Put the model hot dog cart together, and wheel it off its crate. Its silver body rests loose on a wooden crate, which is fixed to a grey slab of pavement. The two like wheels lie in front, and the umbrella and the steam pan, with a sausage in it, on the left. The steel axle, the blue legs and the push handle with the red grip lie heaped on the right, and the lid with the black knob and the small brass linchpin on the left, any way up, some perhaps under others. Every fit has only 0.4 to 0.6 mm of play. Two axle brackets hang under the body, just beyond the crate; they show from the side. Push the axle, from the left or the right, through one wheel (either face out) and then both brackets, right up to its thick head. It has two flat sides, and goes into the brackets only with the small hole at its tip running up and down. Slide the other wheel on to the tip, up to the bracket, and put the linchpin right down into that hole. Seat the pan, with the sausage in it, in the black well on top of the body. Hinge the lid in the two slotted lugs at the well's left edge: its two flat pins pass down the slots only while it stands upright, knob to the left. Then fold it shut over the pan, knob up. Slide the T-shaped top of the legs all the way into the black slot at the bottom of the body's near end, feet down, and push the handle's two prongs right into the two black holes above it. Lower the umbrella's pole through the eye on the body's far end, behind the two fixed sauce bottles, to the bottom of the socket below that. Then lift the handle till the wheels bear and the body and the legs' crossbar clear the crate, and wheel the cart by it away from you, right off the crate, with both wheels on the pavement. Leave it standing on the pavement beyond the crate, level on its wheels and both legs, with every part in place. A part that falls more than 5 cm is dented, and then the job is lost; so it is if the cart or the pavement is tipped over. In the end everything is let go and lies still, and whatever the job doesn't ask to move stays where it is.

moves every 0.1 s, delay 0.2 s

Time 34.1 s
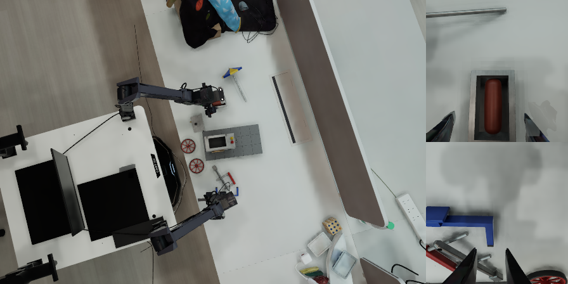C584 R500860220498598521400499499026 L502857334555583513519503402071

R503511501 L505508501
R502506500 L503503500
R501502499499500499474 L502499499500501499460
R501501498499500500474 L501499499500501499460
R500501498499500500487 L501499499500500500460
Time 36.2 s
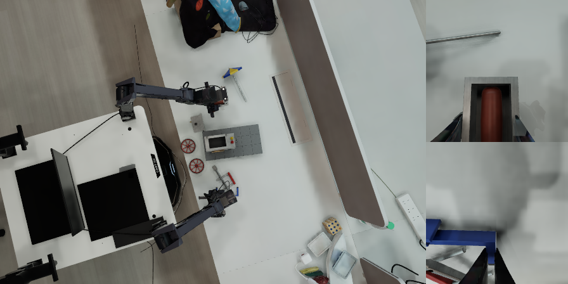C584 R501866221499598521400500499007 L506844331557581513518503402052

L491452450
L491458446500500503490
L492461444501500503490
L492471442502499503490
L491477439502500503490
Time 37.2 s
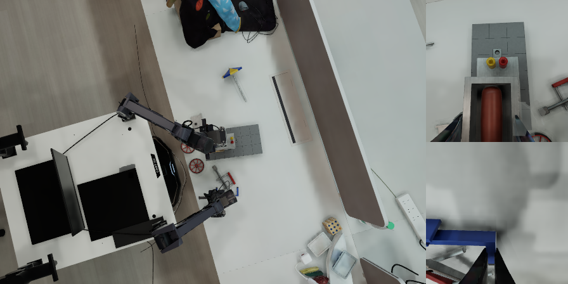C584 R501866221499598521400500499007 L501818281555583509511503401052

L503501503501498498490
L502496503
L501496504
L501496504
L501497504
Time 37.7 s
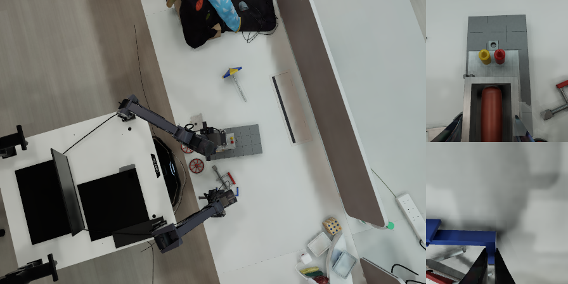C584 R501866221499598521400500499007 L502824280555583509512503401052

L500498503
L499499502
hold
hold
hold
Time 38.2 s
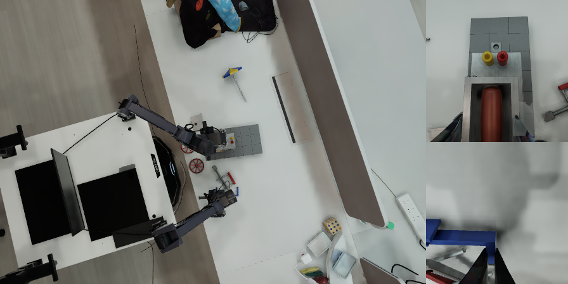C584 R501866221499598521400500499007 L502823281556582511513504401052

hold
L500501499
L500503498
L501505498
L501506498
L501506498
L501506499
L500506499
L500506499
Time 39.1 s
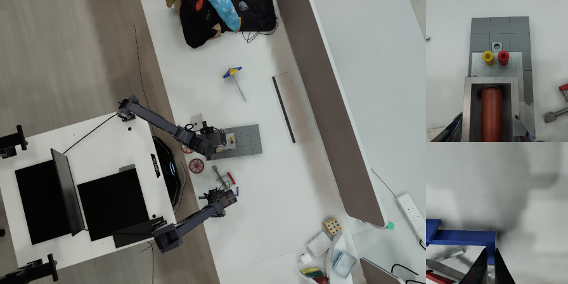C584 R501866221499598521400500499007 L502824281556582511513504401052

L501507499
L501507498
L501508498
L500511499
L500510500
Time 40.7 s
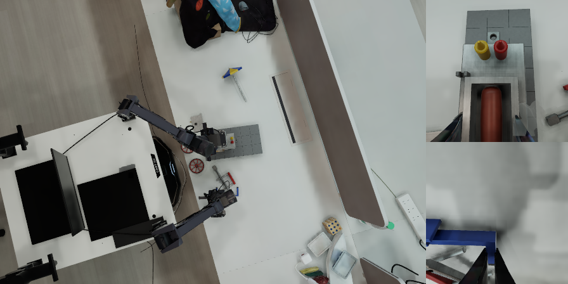C584 R501866221499598521400500499007 L502830280556582511513504401052

R500487500 L500501500500500500514
R500474500 L500501499500500500513
R480470500500496498493 L500500500500500500511
R461472502500492496493
R439484500497487494494 L497489499
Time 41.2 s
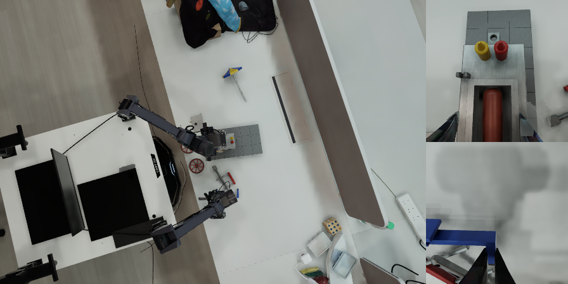C584 R500862219501599517400501499007 L503830280556582511513504401063

R432492499496486493494 L495478499
R430495505490481489493 L494469500
R432496511485476485493 L491467500
R441496522477471481494 L481468511501508504475
R452495528471469478494 L471469522502515507475
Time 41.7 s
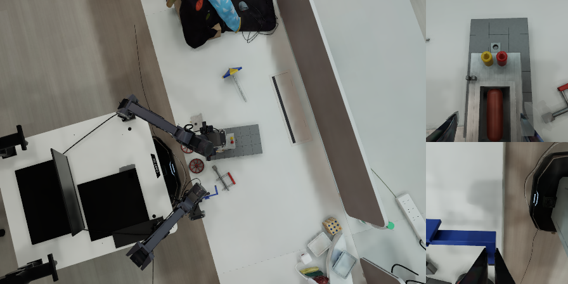C584 R471857219513599503406513470007 L502822280557582511513504401064

R466494535472467473494 L463494531502523508485
R474493534474466471494 L459523535502528508500
R485493536479464468494 L461543532501530505500
R491493538483461467494 L466545528499530500500
R511492544484462468494 L472545524498528496500
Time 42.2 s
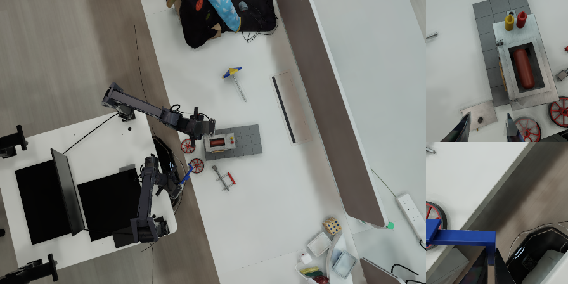C584 R452856235559579482448519417007 L486820295550587499486506401039

R526491551484464469494 L476547521498527494500
R545492549488475476494 L482550514498522494500
R556494544491485483494 L488549509498518494500
R556495536494491489494 L494537504498512495500
R549493534496492492494 L498526501498509495500
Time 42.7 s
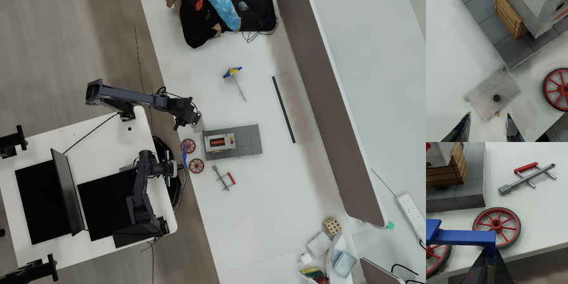C584 R464855254591540506504506400007 L472845308548586481453506412039

R535493526498494496494 L501513498498506497500
R527494518500496499494 L501504496498504499500
R512498512500496501494 L501500495498502499500
R502500510501496503494 L500500495
R497500509502497503494 L500500495
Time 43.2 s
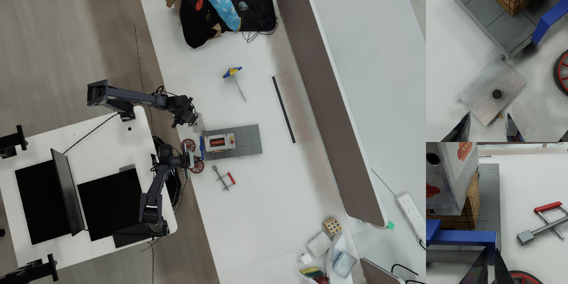C584 R485853262595530508509498400007 L471854310550584477446509416039

R497500508503497503494 L499500496
R497500508503497503494 L499500496
R498500508503497503494 L499501497
R498499506503498502494
R499498504
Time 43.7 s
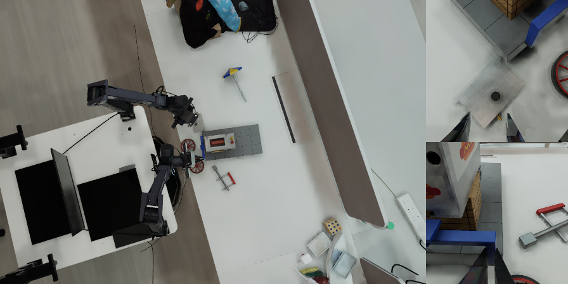C584 R485854263595531510511497401007 L471853310550583475446508416039

R499498503
R500498502
hold
hold
hold
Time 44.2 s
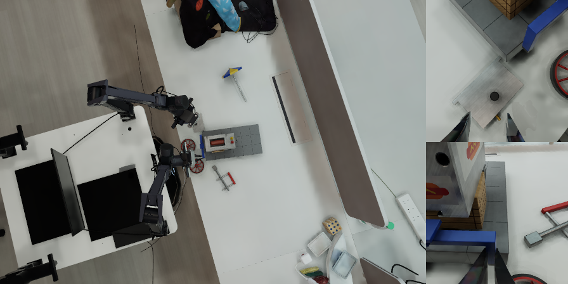C584 R485854264594532512512500401007 L471854310550583475445508417039

hold
R502500501
R504499502
R505499502
R505500501
R504501500
R504501500
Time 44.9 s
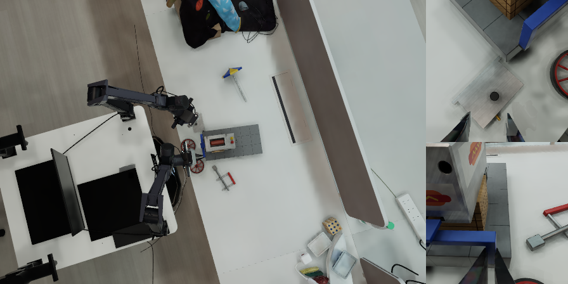C584 R486853265594532512512501401007 L471854310550583475446507416039

R504501500
R505501499
R505502499
R504502498
R504501498
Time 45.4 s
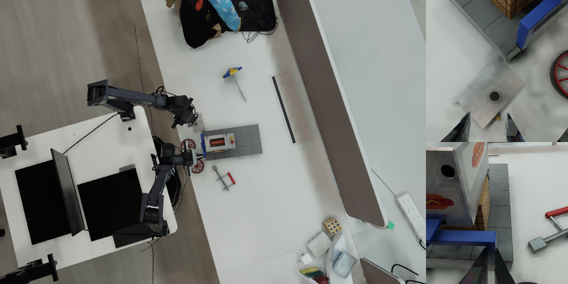C584 R486853266594532513514500401007 L471854310550583475446507416039

R504501498
R504502498
R504501498
R503501498
R503501498
R500501498
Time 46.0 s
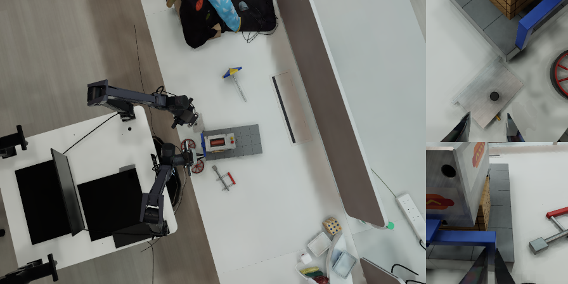C584 R486853266594532513514501401007 L471854310550583475446507416039

R497501498
R495502497
R493503496500502500494
R494502497
R496501498
R497500498
R498500498
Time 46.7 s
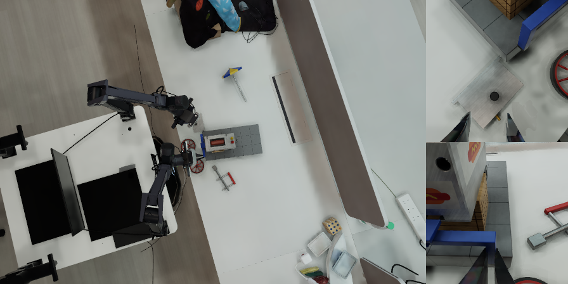C584 R485853265594533512512502401007 L471854310550583475446507416039

R498500498
R498500499
R498500499
R498501499
hold
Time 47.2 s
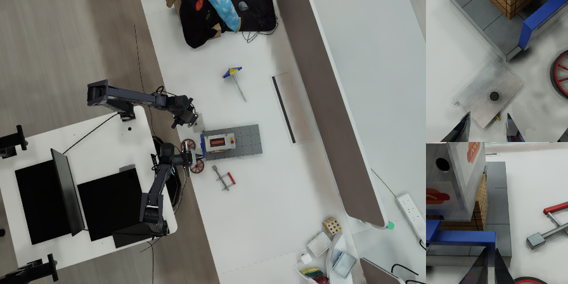C584 R485853265594533511512501401007 L471854310550583475446507416039

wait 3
R502500500
R504500500
R505499501
R504500502
R504500502
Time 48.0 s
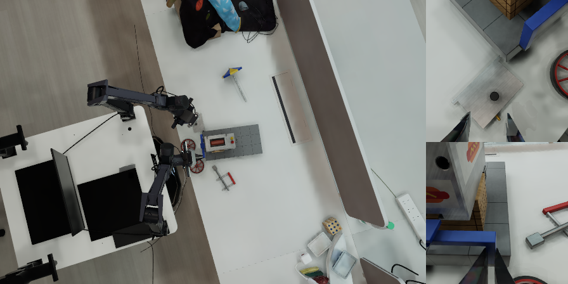C584 R485853265594532511511501401007 L471854310550583475446507416039

R504500502
R504500502
R504500503
R504500502
R504500502
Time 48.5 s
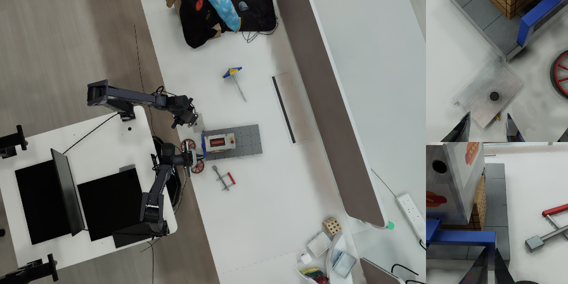C584 R486853265594532511511500401007 L471854310550583475446507416039

R503500501
R503500500
R503500500
R502500500
hold
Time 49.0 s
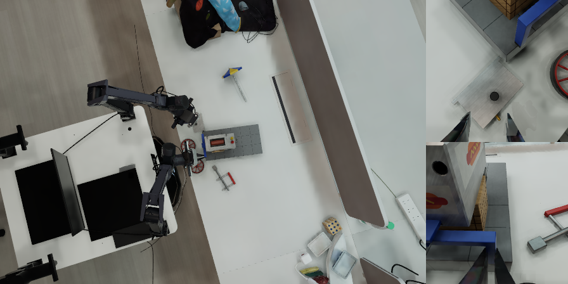C584 R487853265594532512512501401007 L471854310550583475446507416039

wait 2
R503500500
R506500501
R505500501
R505500501
R506500501
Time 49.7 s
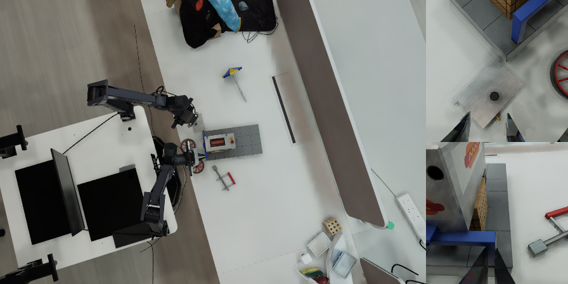C584 R489853265594532511512501401007 L471854310550583475446507416039

R505500501
R505500501
R506500501
R505500501
hold
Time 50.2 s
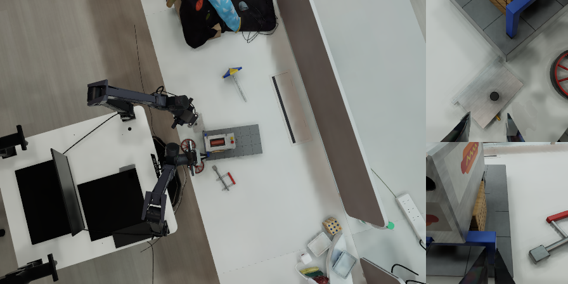C584 R491853266594532511512501401007 L471854310550583475446507416039

R500500500
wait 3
R500500500500500500515
R500500500500500500515
R500500500500500500511
R498500501
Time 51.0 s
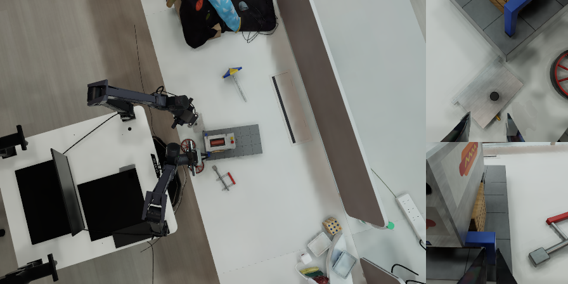C584 R492853265594532511511500401014 L471854310550583475446507416039

R498500501
R498500501
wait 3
R488499499 L505510497501499501492
R477499497 L509521494502499501492
R468493493500501503519 L511524495502498500495
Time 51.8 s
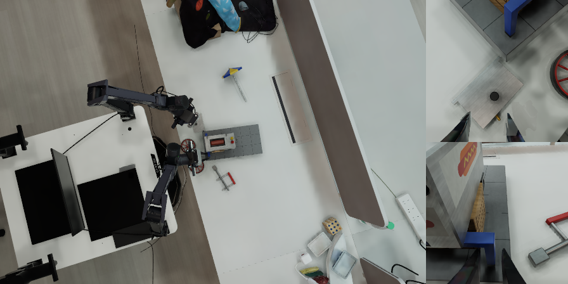C584 R491853265594532511511500401020 L471854309549583475445507416037

R467487489502502506519 L511522498502498499500
R475477480506509520510 L511517499
R483472473509516534500 L509514499
R498482470511523544500 L506507500
R507496470511526548500 L503502501
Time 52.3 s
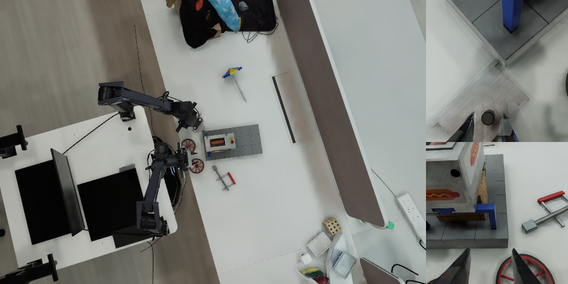C584 R478846263588546509507507400038 L475865307548584476446507416031

R513505474513528548500 L501499502501499500469
R512504479516528547500 L501499502501499500469
R515507484519529545500 L500499501501499500483
R517508487520530544500 L500499501501499500489
R523517493518528539500 L500499502501500500489
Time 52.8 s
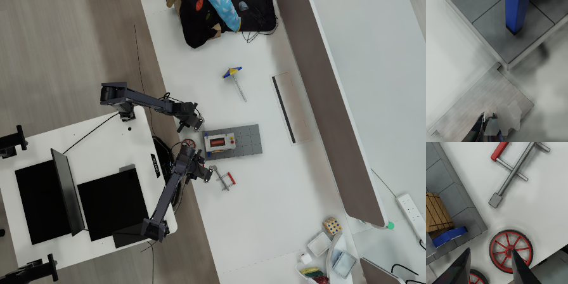C584 R485843252538593499453518414038 L476866306549584477447508416012

R528524498516526535500 L500499502500500500489
R524522503512519525500
R517517505509513517500
R506506505505505509500
R500500503503502505500
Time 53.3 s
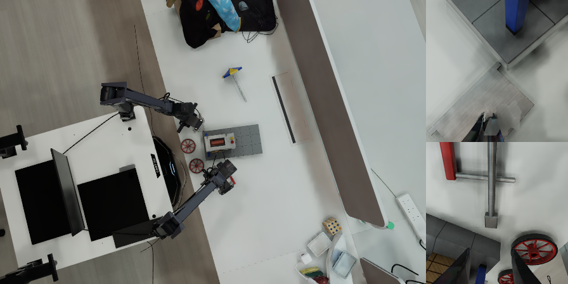C584 R499852248492598517416503445038 L475866306549584477447508416012

R497497502502500503500
R497498502
R497498501
R497499501
R497499500
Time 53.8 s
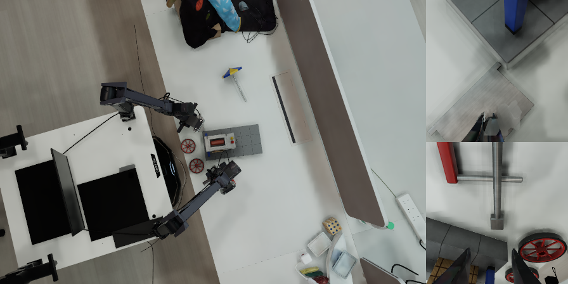C584 R500853249488597521415500448038 L475866306549584477447508416012

hold
hold
hold
hold
R499513502495501495492 L500486499
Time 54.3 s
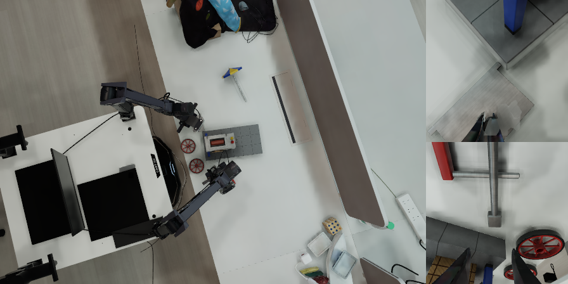C584 R499853249486597521415499448038 L475866306549584477446508416012

R497525505489501490492 L500473499
R498530506489500490500 L505462499489490502490
R500528505493501493500 L507461499477480506490
R503523501497501496500 L512460497464471511490
R503519500499501497500 L515461495457466514490
R502511501 L517461491453466519490
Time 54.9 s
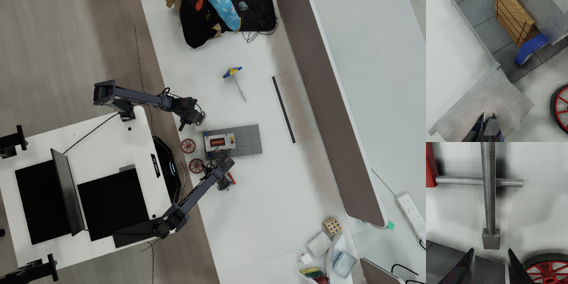C584 R498864251495599510415501448031 L479850306551581470460492409012

R502505501 L518462488451467522490
R501501500499500499469 L520461483450469524490
R500500500499500499469 L522460479450470525490
R500500500499500499483 L525458474450473528490
R500500500499500500483 L528456471451475530490
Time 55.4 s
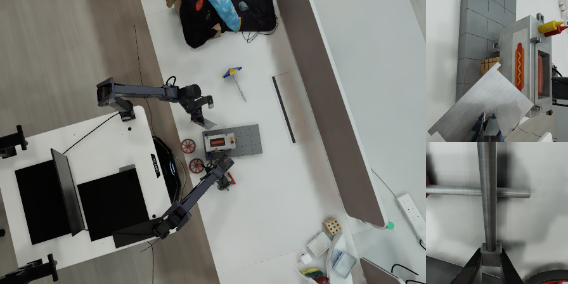C584 R498867251496599510415502448017 L489831302553564444518427434012

R500500500500500500483 L526462470456481531490
L523469473460486530490
L514493484475492520490
L507512492487496510490
L502513497496498504490
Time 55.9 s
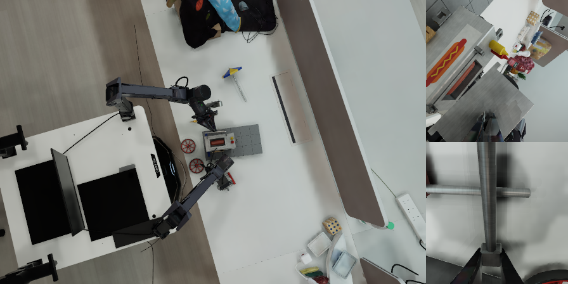C584 R498867251496600509415502448017 L500814290551543425565424500012

L501506498
L501500498
hold
hold
hold
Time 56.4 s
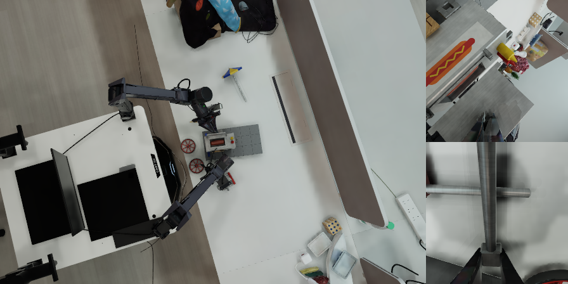C584 R498867251496599509415502448017 L501818289550541424570429507012

hold
hold
hold
L500502500
L500504500500499500490
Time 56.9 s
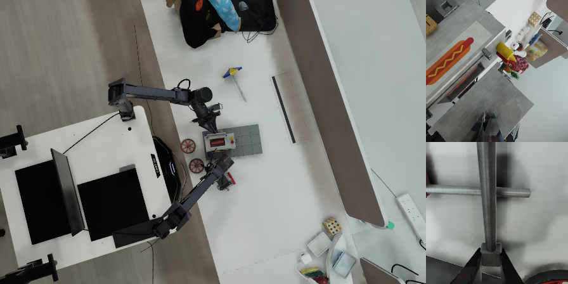C584 R498867251496599509415502448017 L501817289550541424570429507012

L500505500
L500504500
L501503500
L501503500
L500503500
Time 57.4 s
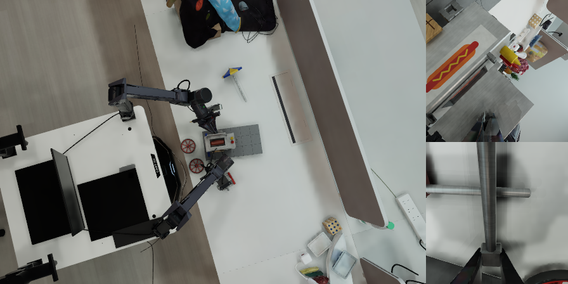C584 R498867251496599509415502448017 L501819289551541424570429508012

L500504500
L500506500
L501508499
L501508499
L501505500
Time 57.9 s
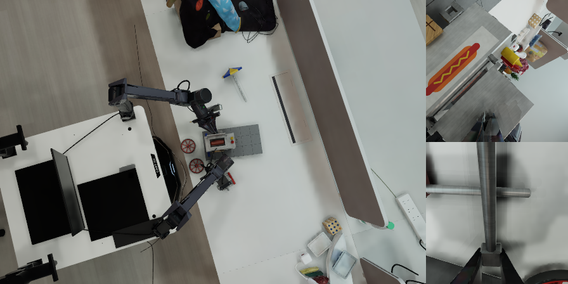C584 R498867251496599509415502448017 L501821289551541424569428508012

hold
hold
hold
L500501499504499500490
L500501497509499500490
L500501496512499501490
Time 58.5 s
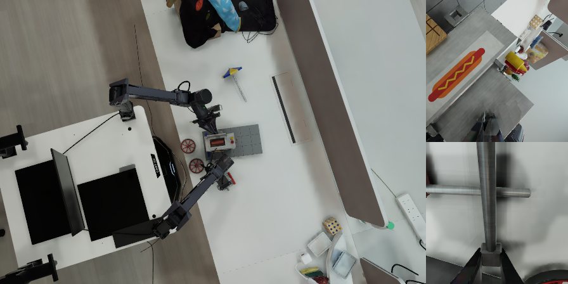C584 R498867251496599509415502448017 L501822289551541424570429508012

L499502496512500502490
L499502497509500502490
L500502497507501501490
L501502498505501501490
L502502498505501501490
